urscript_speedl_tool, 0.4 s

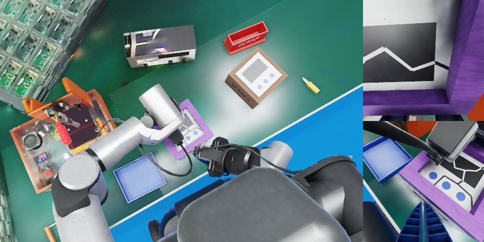R 53 992 51, -66 74 16, 22 -1 97, 3. L -76 1014 194, -10 98 15, -82 0 -57, 29. Camera 1071, 0 99 16, 100 0 0

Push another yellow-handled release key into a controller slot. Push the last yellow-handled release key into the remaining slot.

speedl(in_tool([-0.164, 0.189, -0.121, -0.18, -0.10, 0.26]), a=5) # right
rq_move(210) # right
speedl(in_tool([-0.024, 0.034, -0.067, 0.10, 0.02, -0.35]), a=5) # left
rq_move(181) # left
